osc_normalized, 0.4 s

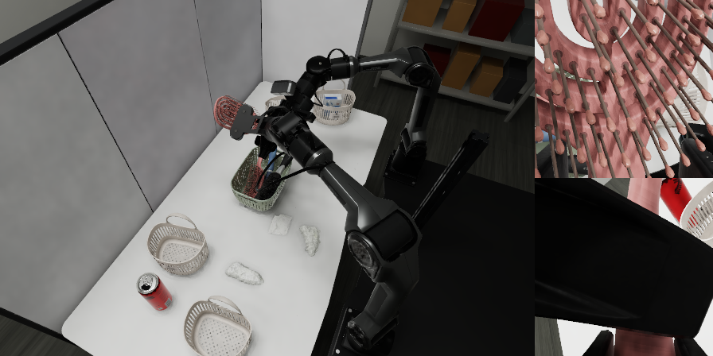R 350 3 306, 19 91 -38, 78 -37 -51, 25. L 382 11 332, 48 -58 -66, -9 -78 62, 49. Camera 137 558 897, 25 -56 -79, -91 -41 0

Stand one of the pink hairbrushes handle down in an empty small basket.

[0.005, 0.014, -0.007, 0.013, -0.041, 0.016, 1.00, -0.175, 0.250, 0.193, 0.044, -0.049, 0.044, -0.01]
